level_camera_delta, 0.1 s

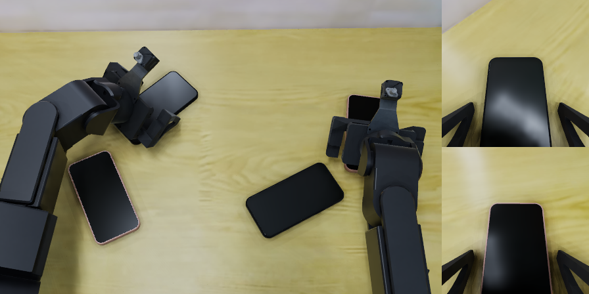R 252 746 391, 10 72 69, 99 0 -15, 99. L -115 743 447, 52 71 47, 68 0 -73, 99. Camera 760, 0 90 44, 100 0 0

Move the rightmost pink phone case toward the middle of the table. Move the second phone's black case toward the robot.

R500500500500500500498 L500500500500500500498
